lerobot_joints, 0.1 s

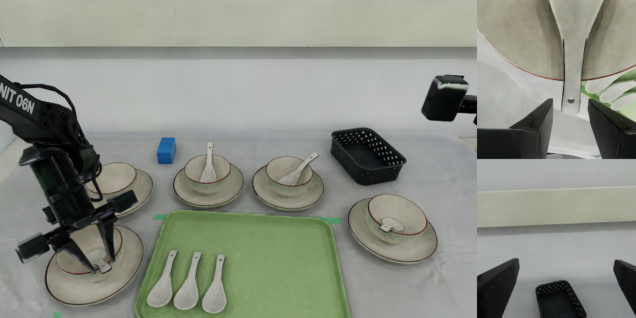R joints -1 64 31 31 3 2, 382 -329 353, 100 -3 -2, -3 -100 -4, 83. L joints 2 114 64 -68 22 -36, 227 262 95, -42 -40 -82, 69 -73 0, 30. Camera -104 24 552, 81 1 -59, 2 -100 0
{"right_j1.pos": -0.6, "right_j2.pos": 63.8, "right_j3.pos": 31.5, "right_j4.pos": 31.1, "right_j5.pos": 2.6, "right_j6.pos": 1.6, "right_grip.pos": 100, "left_j1.pos": 1.7, "left_j2.pos": 113.5, "left_j3.pos": 64.0, "left_j4.pos": -67.9, "left_j5.pos": 22.1, "left_j6.pos": -36.4, "left_grip.pos": 37}

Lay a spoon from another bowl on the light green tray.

{"right_j1.pos": -0.6, "right_j2.pos": 63.8, "right_j3.pos": 31.5, "right_j4.pos": 31.1, "right_j5.pos": 2.6, "right_j6.pos": 1.6, "right_grip.pos": 100, "left_j1.pos": 1.2, "left_j2.pos": 114.0, "left_j3.pos": 62.5, "left_j4.pos": -66.1, "left_j5.pos": 22.4, "left_j6.pos": -37.1, "left_grip.pos": 33}
